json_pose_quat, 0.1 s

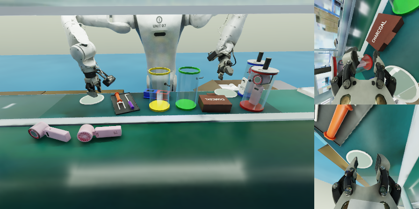R 303 -365 81, -12 2 -99, 95 -29 -12, 52. L 226 388 163, 85 -21 -49, -53 -43 -73, 42. Camera 1059 6 441, -87 -2 -50, -2 100 -1
{"right": {"position": [0.303, -0.365, 0.081], "rotation": [0.044, -0.802, -0.595, 0.042], "gripper": 0.052}, "left": {"position": [0.226, 0.388, 0.163], "rotation": [0.184, -0.702, 0.500, -0.472], "gripper": 0.042}}

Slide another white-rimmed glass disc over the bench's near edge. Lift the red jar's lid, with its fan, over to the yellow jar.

{"right": {"position": [0.297, -0.428, 0.070], "rotation": [0.069, -0.744, -0.664, 0.027], "gripper": 0.058}, "left": {"position": [0.232, 0.423, 0.202], "rotation": [0.167, -0.751, 0.393, -0.503], "gripper": 0.044}}
